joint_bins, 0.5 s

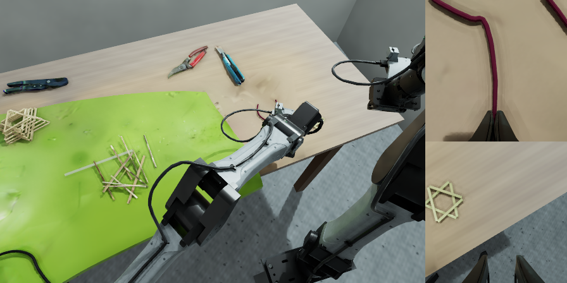R joints -46 103 90 -60 -7 -20, 296 -506 163, 30 -13 -95, -41 -91 -1, 22. L joints -61 153 135 -50 -17 -29, 333 -268 11, 43 -17 -88, -46 -88 -6, 4. Camera 0 8 717, 48 -13 -87, -26 -96 0

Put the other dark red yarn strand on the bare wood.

128 128 128 128 128 128 57 128 129 120 138 126 127 0
